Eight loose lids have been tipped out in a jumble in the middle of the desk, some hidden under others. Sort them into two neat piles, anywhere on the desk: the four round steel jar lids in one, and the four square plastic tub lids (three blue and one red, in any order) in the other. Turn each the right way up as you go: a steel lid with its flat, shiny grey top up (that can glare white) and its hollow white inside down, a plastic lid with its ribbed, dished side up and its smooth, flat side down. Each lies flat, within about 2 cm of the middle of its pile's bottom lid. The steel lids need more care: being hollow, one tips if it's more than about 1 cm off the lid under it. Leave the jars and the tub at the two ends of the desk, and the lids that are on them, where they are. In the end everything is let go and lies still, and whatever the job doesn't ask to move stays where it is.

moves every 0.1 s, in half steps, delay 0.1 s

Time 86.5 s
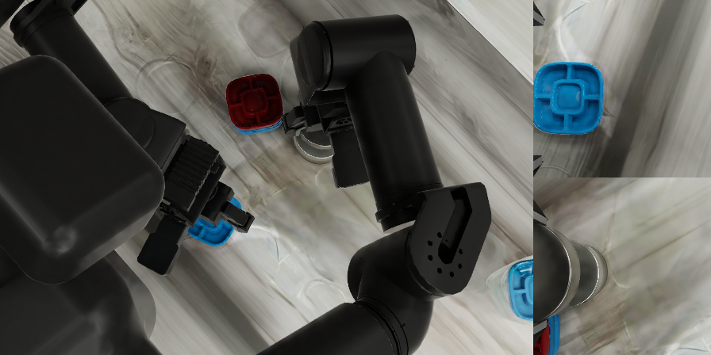C580 R524778318499600501402499479085e537692257 L481788285507599492412510546107e416717348

Re513464510 L494510494506502506500
R514498500 L496510499510502507500
L496512499514502511500
R496500499 L498512496514502511500
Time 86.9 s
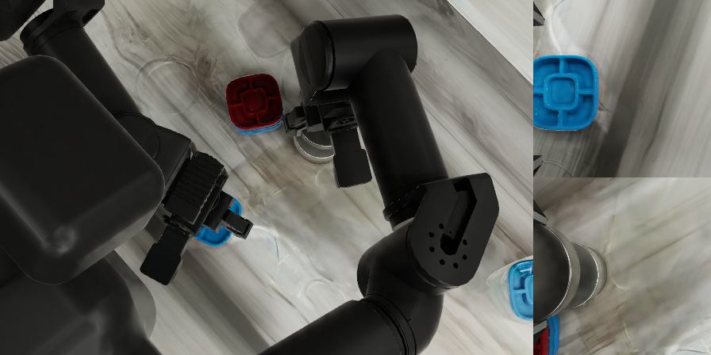C580 R524778318500600501402500479085e538689258 L479790284502600498412502547107e420719345

Re510468510 L500508497510502507500
Re510468510 L500504500506500503500
R513498498
hold
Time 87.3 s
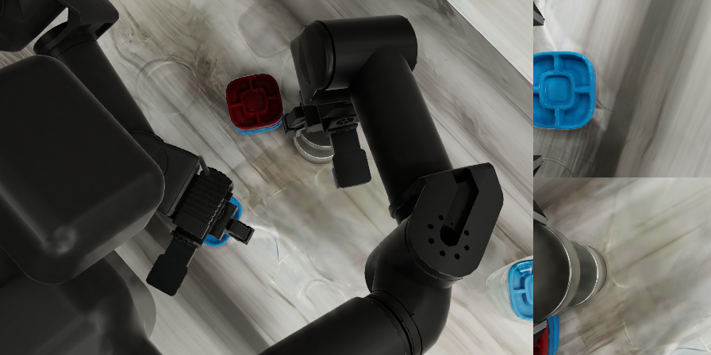C580 R524778318500600501402500479085e539686259 L479791284497600504412496547107e424720342

R496502499
R496502499
hold
hold
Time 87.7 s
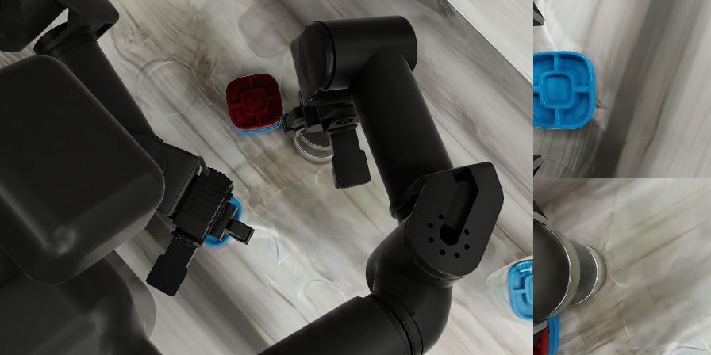C580 R524778318499600501402499479085e539685259 L479791284497600504412496547107e424720342

hold
hold
hold
R499530499 L502528504494502497500
R497558497 L503552508490502493500
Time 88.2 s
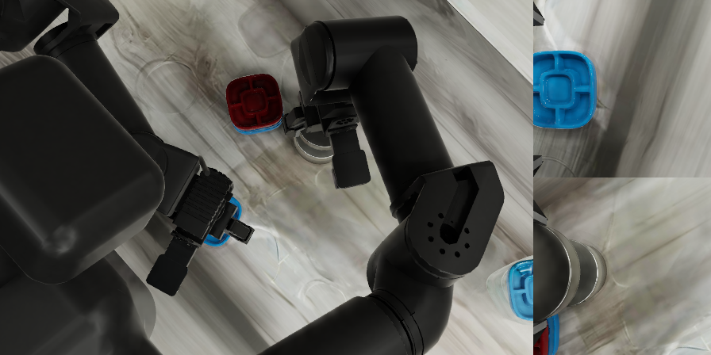C580 R525780318500600502402500479085e539686259 L480793283499600502412498548107e423720343

R493546490500500500490 L496540513494500497500
R493532493 L494528506
R496534499 L500530500
R496532496 L497528497
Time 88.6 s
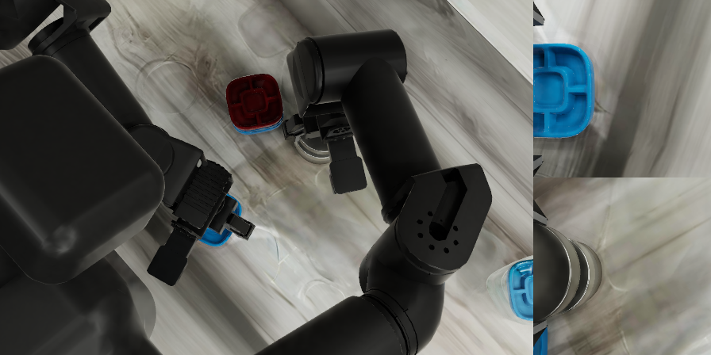C580 R524787318500600502402501479085e538689259 L480800286501600500412501548107e421720343

R494520497 L496522496
R497508500499500501522e497496506 L497512494499500501468
R496504502500500500522 L498504496499500501468
R499500501500498500517 L498500496500500500475
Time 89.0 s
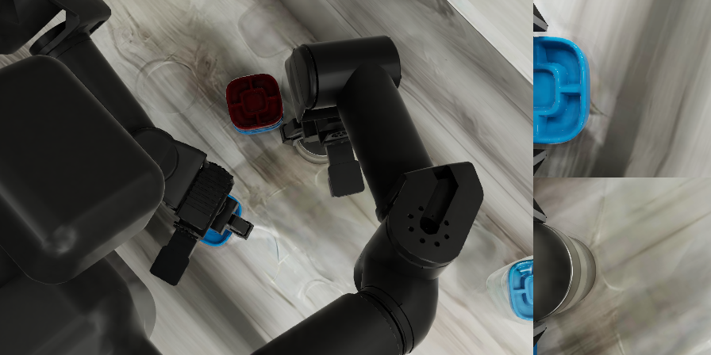C580 R524791317500600501402500480095e536690260 L480803286500600500412500548095e422721342

R497500500500498500505 L497500497500500500486
L497500497497500500486
L497502497497502500486
hold
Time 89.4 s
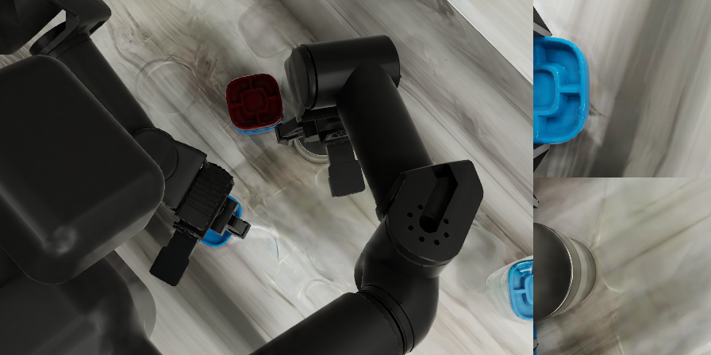C580 R524791317500600501402500479107e537689260 L480803285500600500412500548090e422721342

R497468500 L499468499
R499436499 L500436500
R507452504 L506452500
R507484504 L509484503
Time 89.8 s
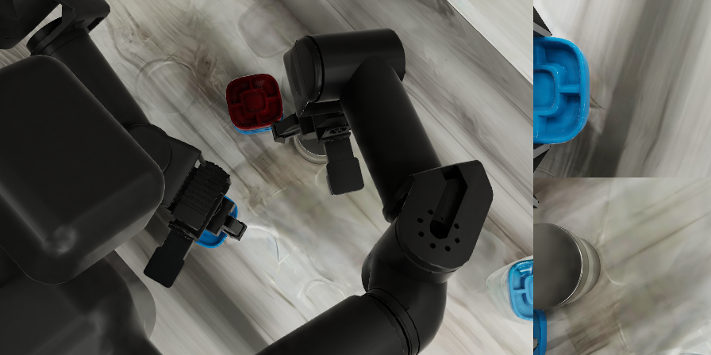C580 R523783318500600502402500479107e538687259 L479796284500600499413501549090e421720343

L502498504
R503500497 L503498503
R503500497
R503500497
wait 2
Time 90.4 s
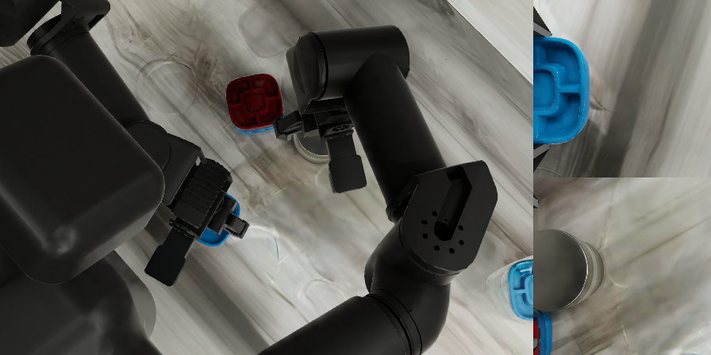C580 R523783317500600502402500479107e540686258 L480796285500600499413501549090e421719344

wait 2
R500490497506502508500 L506484517500490500490
R501482493513504515500 L512470534500480500490
R507480487516504518500 L521466550501476499490
R502478483517504519500 L524468559501476499490
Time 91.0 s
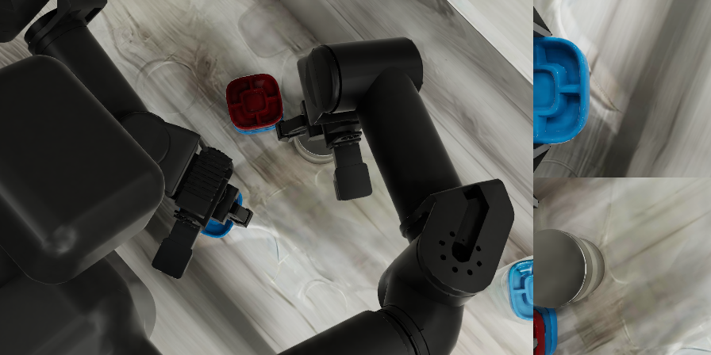C580 R523780316491599509402493480107e544686251 L482791291500600499408500539090e420718346

R501478482516504518500 L524470562500476500490
R502480480515504519500 L524472564500476500490
R502482480516504521500 L526472566501476499490
R505484477516504518500 L524474564503476500490
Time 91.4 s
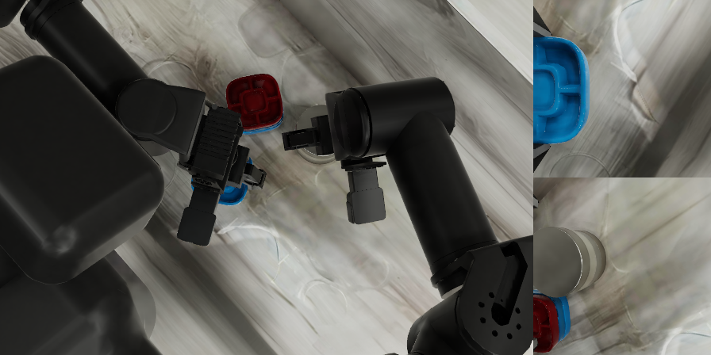C580 R523777312479596519403483481107e550685239 L486786301500600499403500525090e418716350

R504484476516504518500 L526478563500476500490
R499482477517502519500 L527480567500476500490
R502484477516504518500 L527480570503476500490
R502484474515504519500 L526484569501476499490
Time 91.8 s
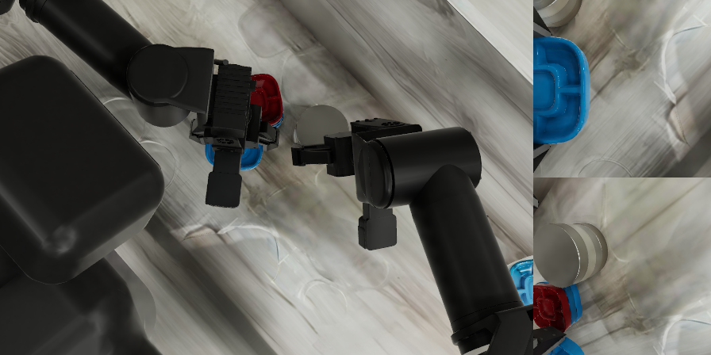C580 R524773308467589531406472480107e554684224 L491781314500600499400500508090e417713353

R502484474515504519500 L527488570501476499490
R504486476515504517500 L526490571503476500490e507482515
R504482473518504522500 L521502553501474499490
R503478467523504528500 L518514542501470499490
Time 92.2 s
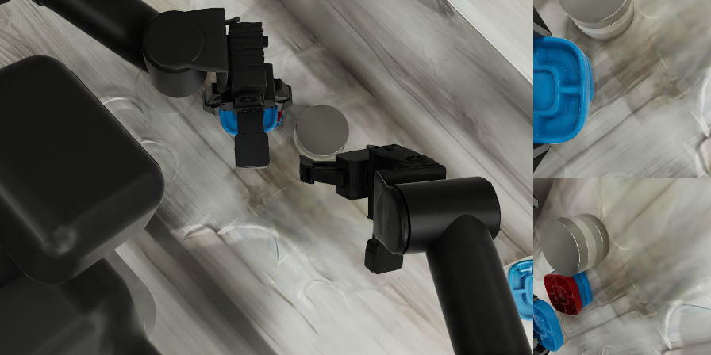C580 R524769303455579542411461478107e554683211 L496779327500600500400500491090e418710355

R506478462523506528500 L506514520500482500490
R503480459521506528500 L500506503
R505480463522506526500
R506480462523506528500
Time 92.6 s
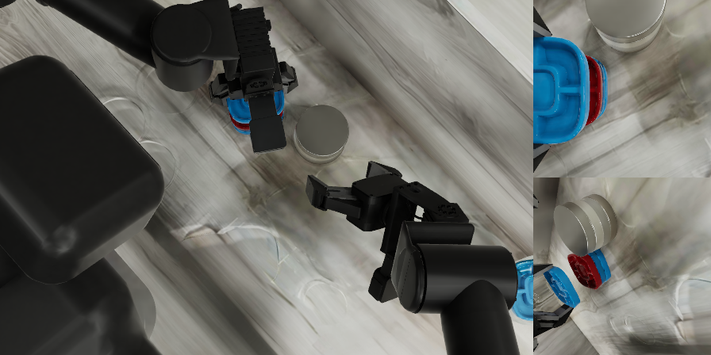C580 R524763297442560556419448472107e552682197 L497780331500600501402501480090e418711355

R507482460522506529500
R507484460521508528500 Le506492506
R505482463521506528500 Le507492507
R503484465518504525500
